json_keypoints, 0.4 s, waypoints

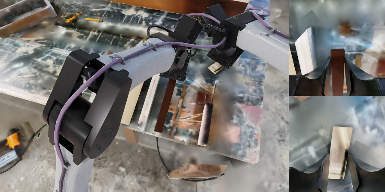R 507 -111 18, 44 -39 -81, -66 -76 0, 36. L 427 65 38, 48 -14 -86, -24 -97 2, 25. Camera 45 115 624, 46 7 -89, 6 -100 -4
{"right": {"points": [453.8, -64.9, 115.0, 525.2, -90.1, 17.8, 488.6, -132.3, 17.9]}, "left": {"points": [368.8, 80.9, 141.7, 421.3, 43.0, 38.2, 432.2, 86.2, 37.6]}}

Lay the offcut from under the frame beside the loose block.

{"right": {"points": [452.6, -65.2, 149.0, 517.0, -100.6, 53.6, 503.9, -115.7, 52.5]}, "left": {"points": [371.1, 80.3, 130.3, 425.6, 56.2, 25.7, 430.2, 75.7, 25.6]}}
